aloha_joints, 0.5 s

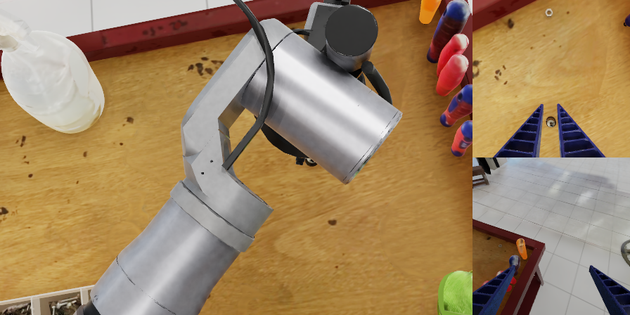R joints -12 -8 -6 -139 -14 88 -93, 441 -211 178, 81 14 -57, 18 -98 2, 103. L joints -52 33 -45 -96 45 85 64, 419 61 35, 26 -17 -95, -54 -84 0, 22. Camera 199 157 733, 29 1 -96, -32 -94 -11
[-0.901, 0.576, -0.782, -1.679, 0.783, 1.484, 1.114, 0.21, -0.202, -0.139, -0.100, -2.430, -0.252, 1.534, -1.621, 1.00]

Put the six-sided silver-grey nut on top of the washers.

[-1.015, 0.396, -0.771, -1.401, 0.657, 1.420, 0.987, 0.22, -0.202, -0.139, -0.100, -2.430, -0.252, 1.534, -1.621, 1.00]
